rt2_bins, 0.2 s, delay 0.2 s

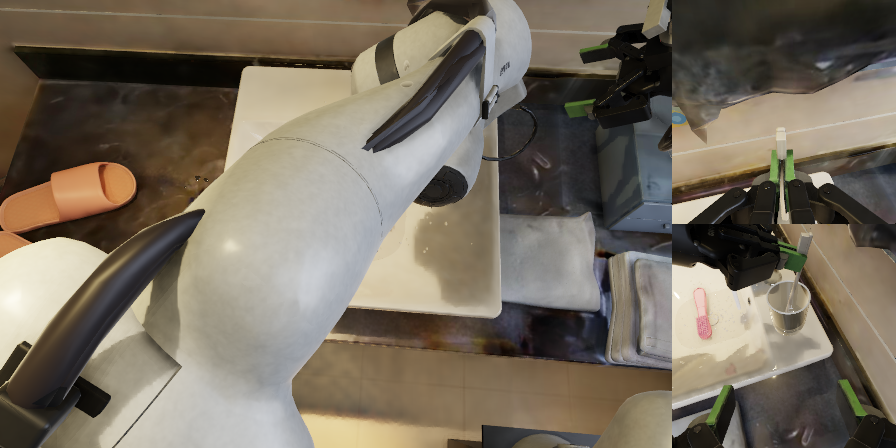R 547 -275 286, 21 74 -64, 96 -28 0, 91. L 611 -119 289, 90 -16 -41, -18 -98 0, 7. Camera 82 0 918, 34 7 -94, 9 -100 -4

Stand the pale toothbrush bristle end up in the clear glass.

0 128 128 128 128 128 128 1 128 128 125 128 128 128 255
